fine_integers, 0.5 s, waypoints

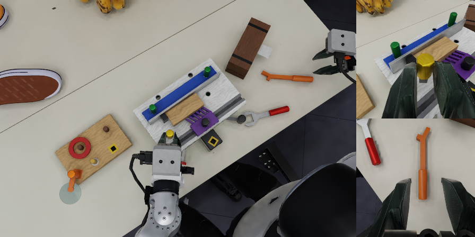R 206 -339 96, 37 43 -83, 74 -67 -2, 33. L 268 69 157, 72 -59 -36, -63 -77 -1, 15. Camera 164 128 771, 20 -15 -97, -59 -81 1
20631,-33872,9637,-25434,-11272,-7723,3300,26817,6860,15716,21876,-7858,14970,1548

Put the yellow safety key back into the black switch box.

20632,-33883,9634,-25437,-11282,-7708,3386,22124,-417,14491,19674,-10534,13377,0
